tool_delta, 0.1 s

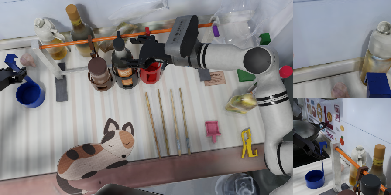R -42 626 339, -84 46 31, 35 0 94, 56. L -405 742 334, 7 71 70, 100 -1 -9, 35. Camera 892, 0 95 31, 100 0 0

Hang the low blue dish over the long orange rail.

R474508438490498506501 L503501500499500501465
